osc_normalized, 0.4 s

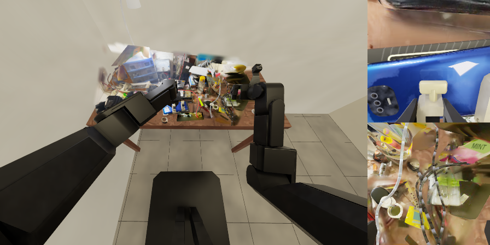R 611 -270 186, 71 0 -70, 0 -100 0, 99. L 647 91 36, 4 -3 -100, 10 -99 3, 22. Base. Camera 216 27 563, 50 0 -87, 0 -100 0

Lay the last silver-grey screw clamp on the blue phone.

[0.000, -0.002, -0.004, 0.000, 0.000, 0.000, -0.98, 0.023, 0.026, -0.025, 0.024, -0.011, 0.007, 0.00, 0.000, 0.000, 0.000]
